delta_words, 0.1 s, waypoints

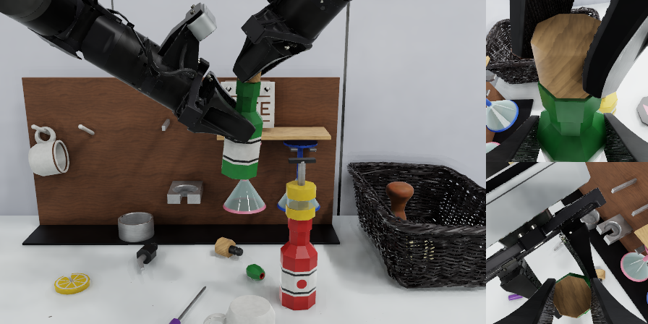R 9 55 585, -59 69 41, 52 -5 85, 26. L -1 123 595, 83 54 15, 8 16 -98, 44. Camera 355, 0 28 96, 100 0 0

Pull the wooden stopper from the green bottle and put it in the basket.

R right 4 up 28 near 5 tipaway 0 close 13 L right 0 tipaway 0 close 12
